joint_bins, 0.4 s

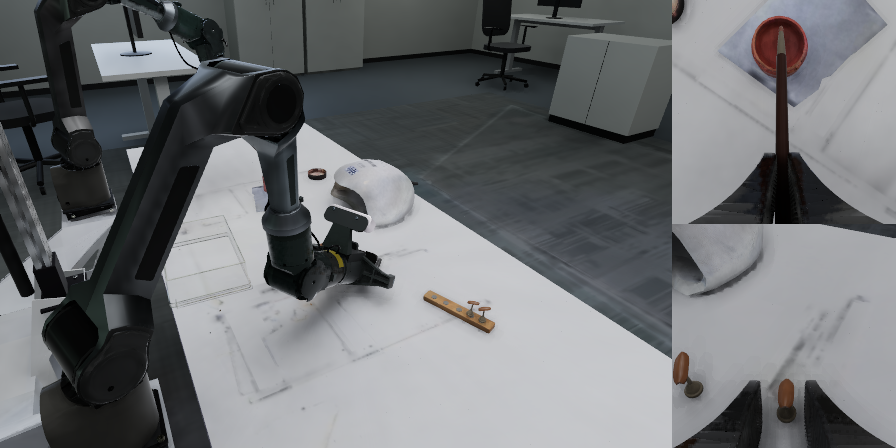R joints 19 127 -38 -9 -60 0, 416 -128 11, 81 40 -43, 44 -90 -1, 22. L joints 17 98 -66 -24 60 83, 337 324 137, 16 -26 -95, -83 -56 1, 6. Camera 58 -661 458, 42 76 -50, 88 -48 0

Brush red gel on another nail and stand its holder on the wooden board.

128 128 128 128 129 128 61 128 128 129 127 128 129 0
